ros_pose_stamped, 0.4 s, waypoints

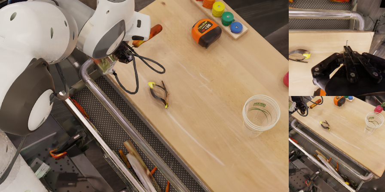R 423 218 68, 1 9 -100, -4 99 9, 5. Camera 73 -373 1231, 26 34 -90, 80 -61 0
pose: {position: {x: 0.4227, y: 0.2182, z: 0.0684}, orientation: {x: -0.020, y: 0.999, z: 0.047, w: 0.007}}
gripper: {position: 0.0045}

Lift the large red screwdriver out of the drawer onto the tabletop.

pose: {position: {x: 0.4434, y: 0.2191, z: 0.0347}, orientation: {x: -0.016, y: 0.999, z: 0.045, w: 0.023}}
gripper: {position: 0.0002}
